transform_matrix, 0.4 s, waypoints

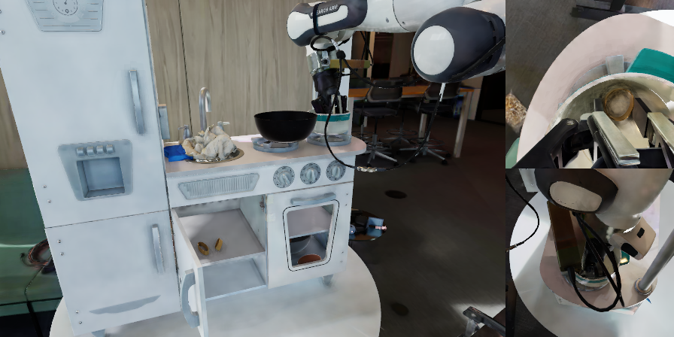R 656 -92 492, -29 -4 -96, -16 99 1, 35. Camera 1 543 669, 83 -45 -32, -48 -87 -3
matrix: -0.943 -0.158 -0.292 0.656 -0.154 0.987 -0.040 -0.092 0.295 0.008 -0.955 0.492; gripper: 0.035

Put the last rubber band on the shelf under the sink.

matrix: -0.948 -0.158 -0.275 0.656 -0.153 0.987 -0.041 -0.089 0.278 0.003 -0.961 0.490; gripper: 0.000
